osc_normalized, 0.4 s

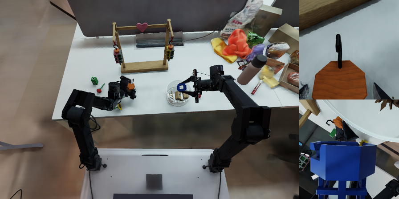R 364 -142 170, 17 89 -42, -86 -7 -51, 38. L 459 158 22, 76 -38 -53, -45 -90 0, 70. Camera -95 13 865, 48 2 -87, 1 -100 -1

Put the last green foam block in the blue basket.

[0.002, 0.001, 0.001, -0.085, -0.410, 0.198, 1.00, -0.111, 0.057, 0.177, 0.007, -0.008, 0.012, -0.61]
